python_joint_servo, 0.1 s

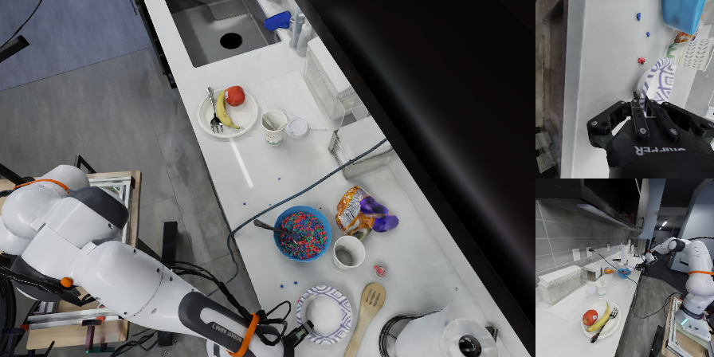R joints -39 37 2 -100 73 132 -34, 657 -315 23, 66 41 -63, 54 34 77, 13. Camera 553 -354 1067, 2 44 -90, 100 -7 -1
arm.servo_j([-0.672, 0.643, 0.041, -1.737, 1.268, 2.304, -0.599])
arm.gripper.move(0.013)

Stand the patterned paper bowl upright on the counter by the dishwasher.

arm.servo_j([-0.657, 0.581, 0.031, -1.743, 1.227, 2.290, -0.516])
